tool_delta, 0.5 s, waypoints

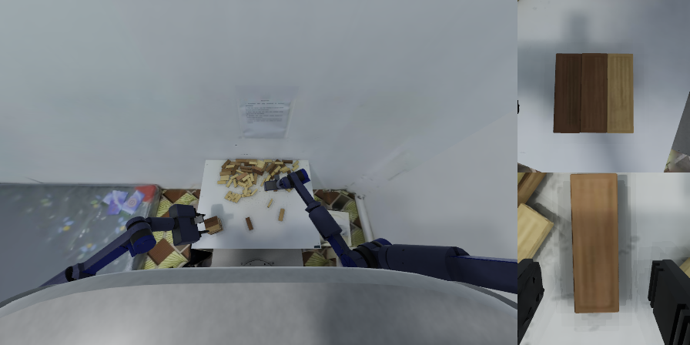R 105 919 378, -4 94 34, 99 0 11, 40. L -237 792 145, 47 87 17, 35 0 -94, 68. Base. Head 0 63. Camera 964, 1 89 45, 100 -1 0

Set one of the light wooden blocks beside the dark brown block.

R489500525500500498494 L500500500500500500499 B500500500 E500499
